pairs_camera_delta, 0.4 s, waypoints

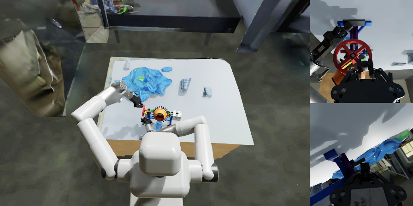R -78 125 1316, -25 -38 89, -88 -29 -37, 0. L -104 18 1227, 49 50 71, 14 -85 51, 13. Camera 1243, 1 -51 -86

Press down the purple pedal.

R: position x=+0 y=+0 z=+0 rotation rx=+0.1 ry=+0.0 rz=-0.1 | L: position x=-2 y=+7 z=-12 rotation rx=+0.0 ry=+0.1 rz=+0.0 grip=-11
